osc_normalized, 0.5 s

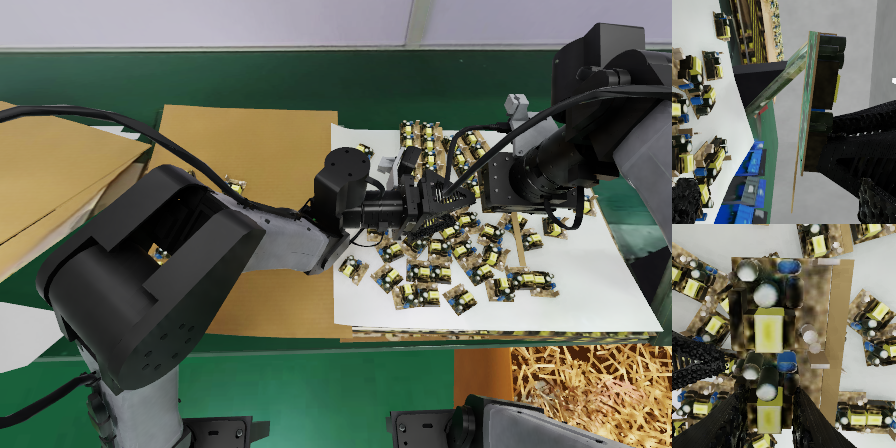R 296 -258 135, 30 -2 -95, -7 -100 0, 23. L 299 -208 108, -1 -100 -3, -12 -3 99, 77. Camera 45 -18 523, 49 -2 -87, -3 -100 1

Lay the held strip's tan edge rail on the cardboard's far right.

[0.000, 0.000, 0.000, 0.000, 0.000, 0.000, 1.00, -0.361, -0.116, -0.082, -0.039, 0.002, 0.279, -0.66]
